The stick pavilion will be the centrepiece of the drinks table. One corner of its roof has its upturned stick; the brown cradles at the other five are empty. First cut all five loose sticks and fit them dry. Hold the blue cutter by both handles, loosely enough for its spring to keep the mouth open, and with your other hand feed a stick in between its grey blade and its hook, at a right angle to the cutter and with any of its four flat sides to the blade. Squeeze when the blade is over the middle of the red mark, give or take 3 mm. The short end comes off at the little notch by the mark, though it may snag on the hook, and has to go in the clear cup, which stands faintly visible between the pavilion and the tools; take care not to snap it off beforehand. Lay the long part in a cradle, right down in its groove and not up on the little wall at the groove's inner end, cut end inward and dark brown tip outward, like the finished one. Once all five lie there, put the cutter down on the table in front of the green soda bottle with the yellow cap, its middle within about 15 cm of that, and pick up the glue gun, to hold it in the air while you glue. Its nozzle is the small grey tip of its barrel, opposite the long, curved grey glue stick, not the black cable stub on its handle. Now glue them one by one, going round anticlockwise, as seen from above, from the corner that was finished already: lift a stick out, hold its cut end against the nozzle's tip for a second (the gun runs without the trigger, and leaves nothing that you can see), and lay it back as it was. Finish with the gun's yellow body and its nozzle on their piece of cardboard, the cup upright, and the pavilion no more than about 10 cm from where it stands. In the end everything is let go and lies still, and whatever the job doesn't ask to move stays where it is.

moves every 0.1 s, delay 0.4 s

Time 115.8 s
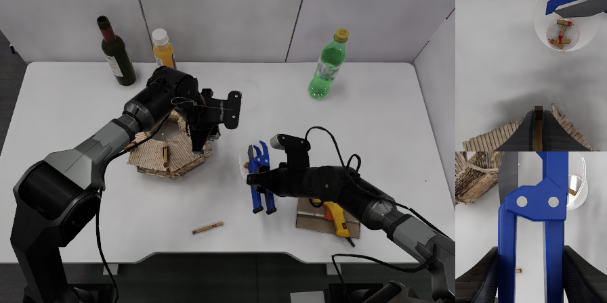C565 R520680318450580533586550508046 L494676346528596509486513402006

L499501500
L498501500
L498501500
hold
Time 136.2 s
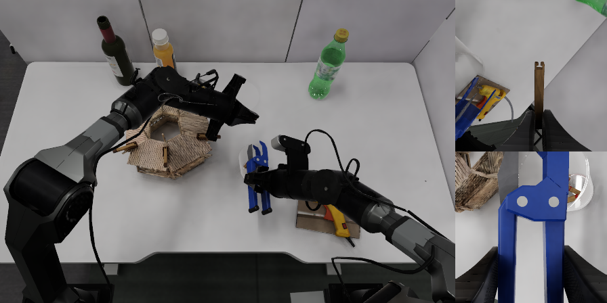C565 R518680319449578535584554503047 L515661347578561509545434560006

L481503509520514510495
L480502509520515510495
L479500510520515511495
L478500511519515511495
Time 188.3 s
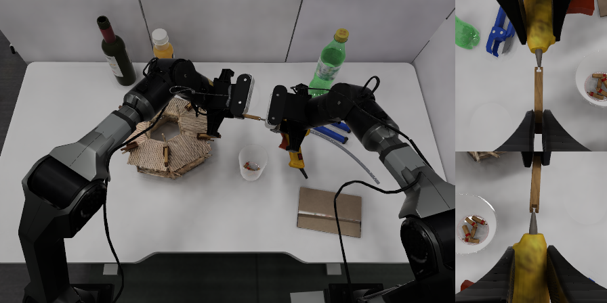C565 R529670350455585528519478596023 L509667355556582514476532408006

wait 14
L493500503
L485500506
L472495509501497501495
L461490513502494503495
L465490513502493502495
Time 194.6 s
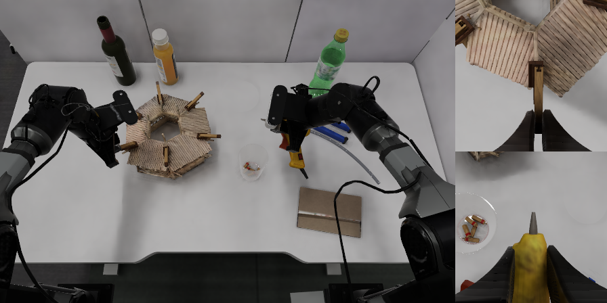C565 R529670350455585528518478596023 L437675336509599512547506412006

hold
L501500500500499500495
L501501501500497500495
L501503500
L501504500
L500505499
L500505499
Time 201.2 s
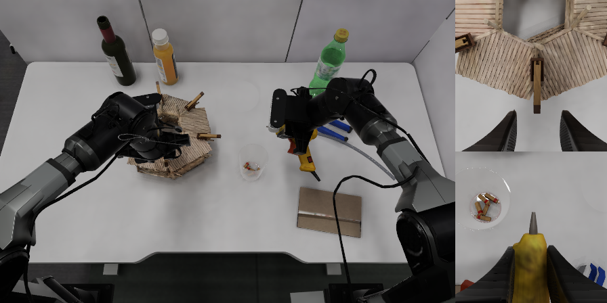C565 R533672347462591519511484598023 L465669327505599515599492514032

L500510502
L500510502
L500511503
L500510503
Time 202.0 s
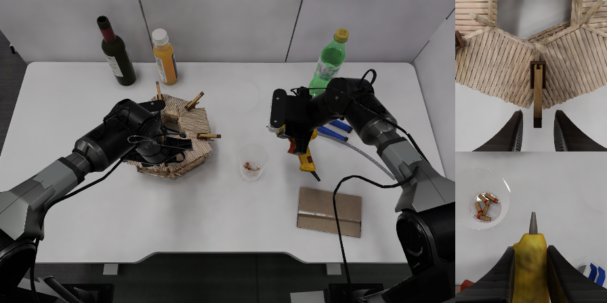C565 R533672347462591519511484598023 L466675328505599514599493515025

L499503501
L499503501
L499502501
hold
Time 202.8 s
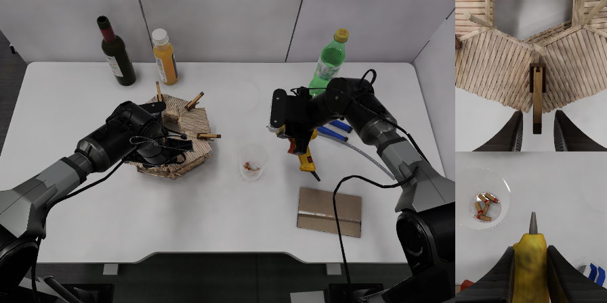C565 R533672347462591519511484598023 L466677328505599515599493515025

L500500500499500500475
L500499500499500500490
L501499500500500500495
L501499499500500500495
L501499499500500500495
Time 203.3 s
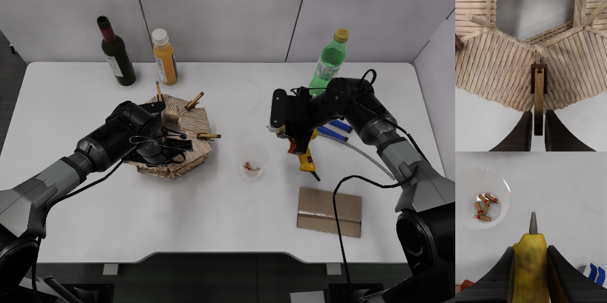C565 R533672347462591519511484598023 L466677328505599515599493515008

L501491501
L502484503
L507484503501505498495
L510489500502510496495
L515494499503517495495
L519495500505521493495
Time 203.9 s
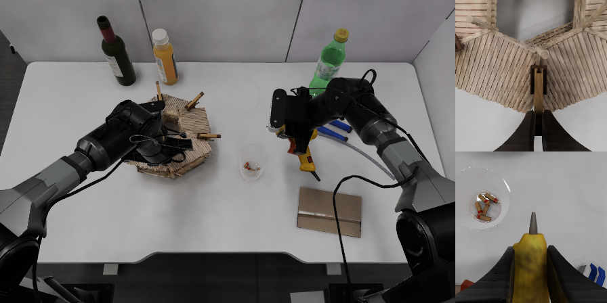C565 R533672347462591519511484598023 L466676329505599515599493515006

L521495502506523493495
L520496503507523493495
L519496505508523494495
L519496507508524494495
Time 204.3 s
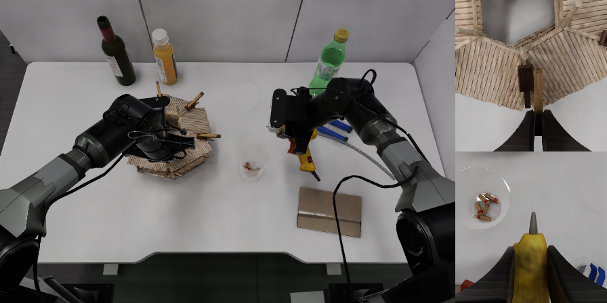C565 R533672347462591519511484598023 L468674329509599514599491504006

L520496509508524495495
L521497511509524495495
L522496515509523495495
L523495517510523495495
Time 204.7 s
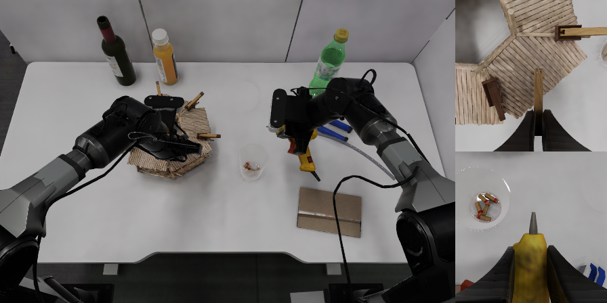C565 R533672347462591519511484598023 L474673331519597516596485478006

L525494518510522494495
L527494519511522494495
L529493518511522493495
L530493518511522492495
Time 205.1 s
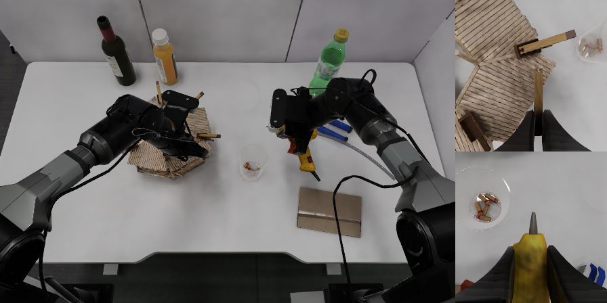C565 R533672347462591519511484598023 L480673334528595517586483452006

L529492516511522492495
L529492515512521492495
L527493513512521492495
L525494512512521492495
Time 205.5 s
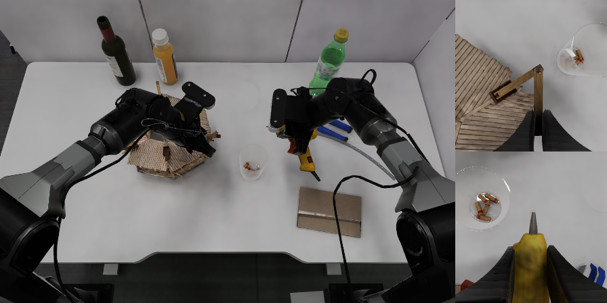C565 R533672347462591519511484598023 L488673339538591517570485430006

L521495511512521493495
L518496511512521493495
L514498511512521494495
L512499510512521495495
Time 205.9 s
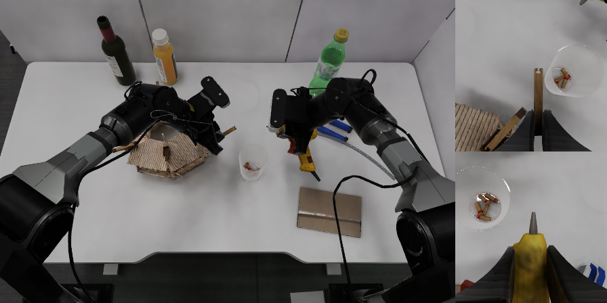C565 R533672347462591519511484598023 L497672343549586515549488413006

L508501509511522496495
L506502507510523497495
L504502504508521497495
L504502502507519498495
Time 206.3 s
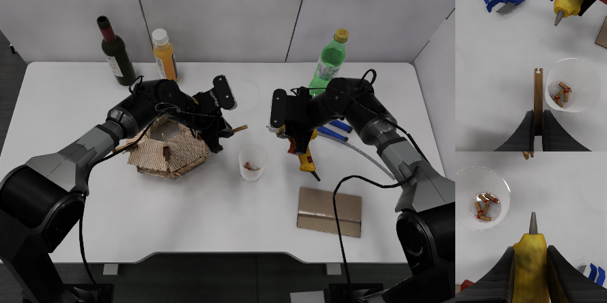C565 R533672347462591519511484598023 L502673346557581512525497403006

L507499499505512498495
L510495498502506498495
L511493498
L511493498
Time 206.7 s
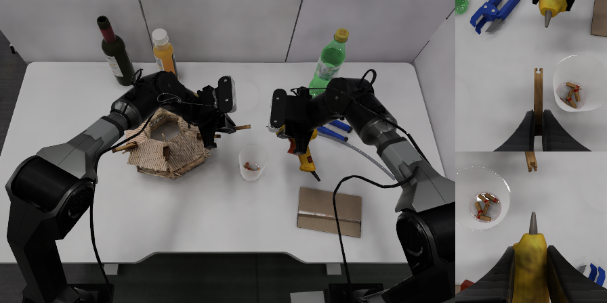C565 R533672347462591519511484598023 L504675350562578506501507400006

L513494496
L513494495
L510495496
L507496496
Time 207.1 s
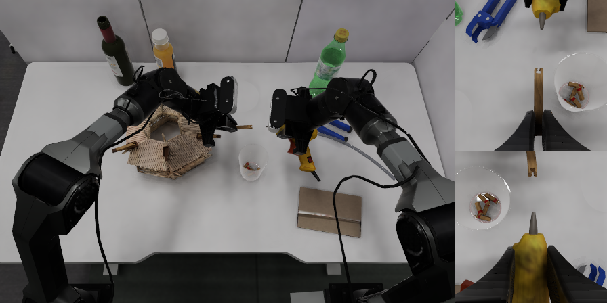C565 R533672347462591519511484598023 L505675351563578505494510401006

L505497496
L504498496
L504498497
L504498497
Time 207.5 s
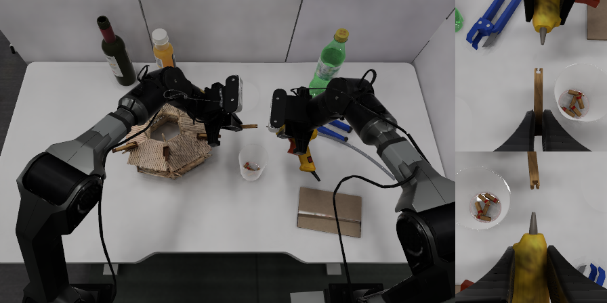C565 R533672347462591519511484598023 L508674350563577504495510401006

L503498497
L502498498
hold
hold
hold
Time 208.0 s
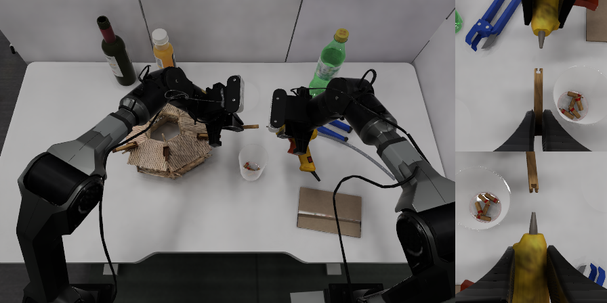C565 R533672347462591519511484598023 L509673350563577504494510401006

hold
L502499500
L505499500
L507499500
L507500500
L505501500
L504502499
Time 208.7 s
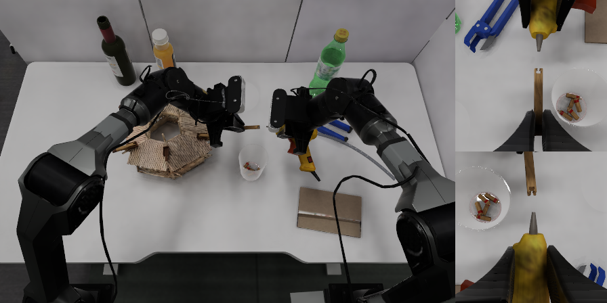C565 R533672347462591519511484598023 L509673350564577504494509401006

L502502500
L501502500
L500502500
L500503500
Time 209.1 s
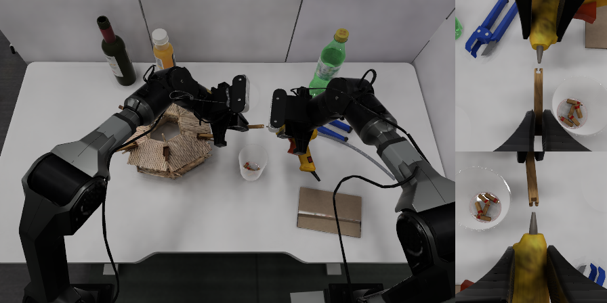C565 R533672347462591519511484598023 L512672349564577504494510401006

L500503500
L500502500
hold
hold
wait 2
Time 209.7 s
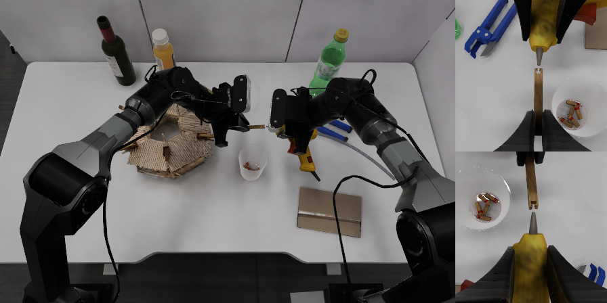C565 R533672347462591519511484598023 L512672349564577504494510401006

L501500500
L502499500
L502499500
L503498500
L503498500
L503499500
L502499500
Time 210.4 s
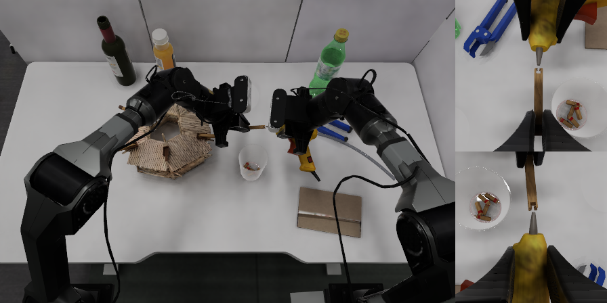C565 R533672347462591519511484598023 L512673349564577504494509401006

L502499499
L502499499
L502499499
L502499499
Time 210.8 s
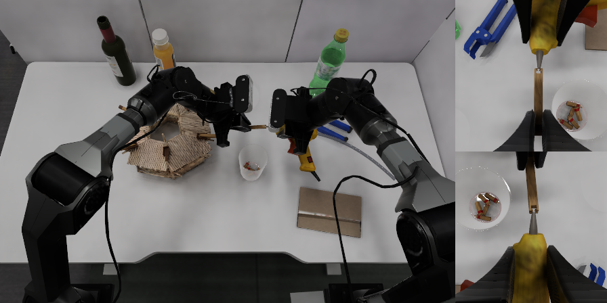C565 R533672347462591519511484598023 L513672349563577504494509401006

L501499499
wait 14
L494502501
L487504502
L484503500497495500495
L483500500496490501495
L481496501493483502495
L480494503492479503495
L477494502491476505495
L476495501490476506495
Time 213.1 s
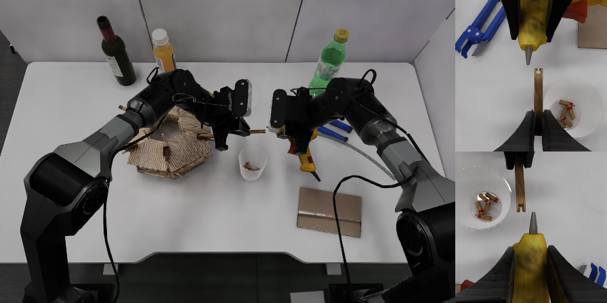C565 R533672347463591519510484598023 L512674347563578501493507400006

L475495500490475506495
L475495498491476506495
L474495497491476506495
L473495497491477507495
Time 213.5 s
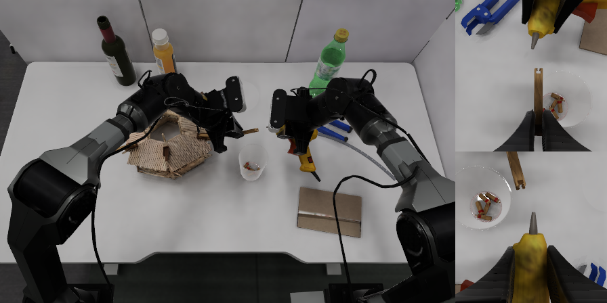C565 R533672347463591519510484598023 L507672345560580505514496401006

L471496497491477507495
L468497495490477508495
L467499493490477508495
L466500492490477509495
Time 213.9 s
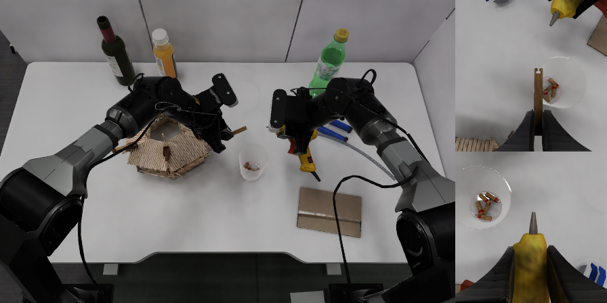C565 R533672347463591519510484598023 L501670343553584510539486409006

L467501491490477508495
L467502491491477508495
L469503490491476507495
L470503490492476507495
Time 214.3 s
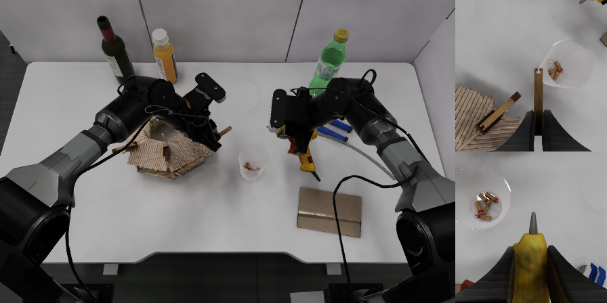C565 R533672347463591519510484598023 L493668340544589512561480423006

L471503491492476507495
L472503492493476507495
L473503493494475507495
L473503493495475507495
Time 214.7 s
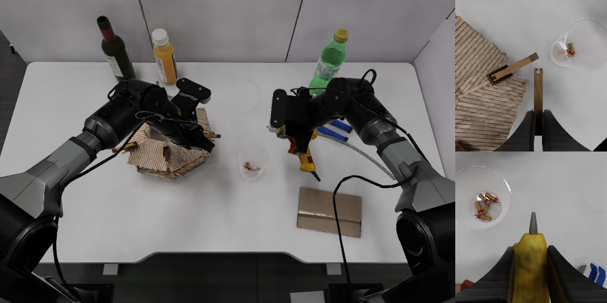C565 R533672347463591519510484598023 L485668335534593511579478443006

L473503495496475508495
L473502496497475508495
L473502498498475508495
L473501500499476509495
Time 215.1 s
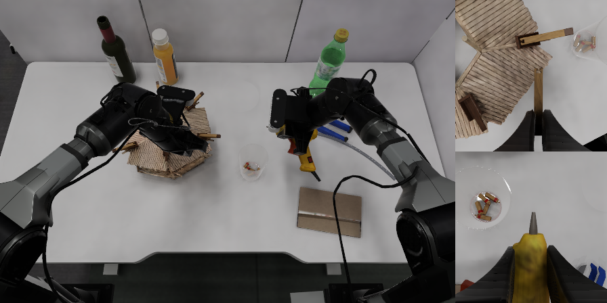C565 R533672347463591519510484598023 L478669331526596510592479467006

L476501502500479508495
L478501503501482508495
L483504502502487506495
L486507502502492504495
